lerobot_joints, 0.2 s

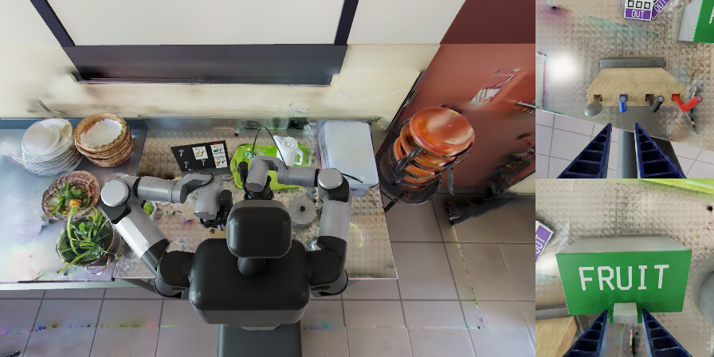R joints -95 -36 80 -92 -92 80 -23, 339 -24 91, 0 1 -100, 19 -98 -1, 35. L joints -93 67 -57 -140 105 93 -25, 215 128 215, 7 2 -100, 27 -96 0, 25. Camera -162 -31 1309, 47 -2 -88, -1 -100 2
{"right_j1.pos": -94.9, "right_j2.pos": -35.7, "right_j3.pos": 80.0, "right_j4.pos": -92.1, "right_j5.pos": -91.8, "right_j6.pos": 80.4, "right_j7.pos": -22.8, "right_grip.pos": 34, "left_j1.pos": -92.9, "left_j2.pos": 67.0, "left_j3.pos": -57.0, "left_j4.pos": -140.4, "left_j5.pos": 105.1, "left_j6.pos": 92.9, "left_j7.pos": -24.5, "left_grip.pos": 24}

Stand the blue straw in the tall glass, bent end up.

{"right_j1.pos": -95.1, "right_j2.pos": -35.5, "right_j3.pos": 80.1, "right_j4.pos": -92.1, "right_j5.pos": -91.5, "right_j6.pos": 80.5, "right_j7.pos": -22.6, "right_grip.pos": 34, "left_j1.pos": -92.9, "left_j2.pos": 67.0, "left_j3.pos": -57.0, "left_j4.pos": -140.4, "left_j5.pos": 105.1, "left_j6.pos": 92.9, "left_j7.pos": -24.5, "left_grip.pos": 23}
